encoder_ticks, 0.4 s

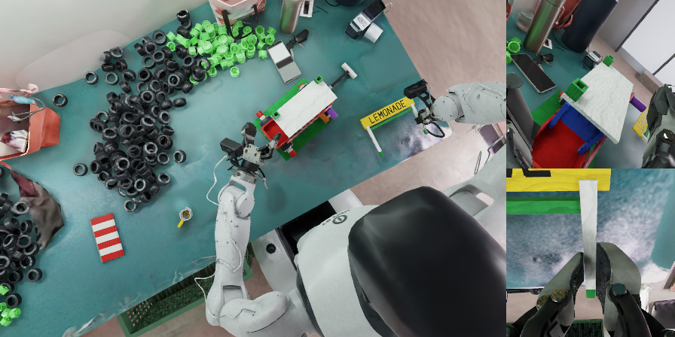R joints -130 33 66 -101 31 1 16, 210 -524 60, 0 -4 -100, -3 -100 4, 9. L joints 81 -64 -56 -96 35 -23 3, 427 18 244, 63 -77 11, -68 -48 56, 99. Camera 296 130 1265, 4 -2 -100, -48 -88 0
570,2422,2799,903,2403,2063,2230,9,2972,1318,1411,953,2448,1782,2087,99

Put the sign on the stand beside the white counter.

517,2423,2851,905,2408,2063,2229,0,2972,1318,1411,953,2448,1782,2087,100
